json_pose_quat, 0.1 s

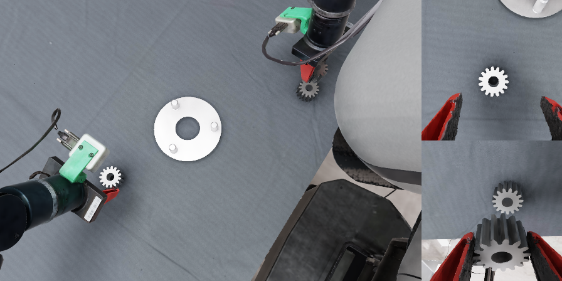R 197 -208 105, -18 17 -97, -20 -97 -13, 42. L 417 175 94, -2 -42 -91, -100 4 1, 68. Camera 200 150 708, 14 -22 -96, -84 -54 0
{"right": {"position": [0.197, -0.208, 0.105], "rotation": [0.074, -0.988, 0.093, 0.100], "gripper": 0.042}, "left": {"position": [0.417, 0.175, 0.094], "rotation": [0.158, 0.677, -0.704, 0.147], "gripper": 0.068}}

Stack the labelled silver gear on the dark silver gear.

{"right": {"position": [0.196, -0.209, 0.101], "rotation": [0.052, -0.989, 0.096, 0.102], "gripper": 0.000}, "left": {"position": [0.422, 0.176, 0.089], "rotation": [0.137, 0.680, -0.708, 0.132]}}
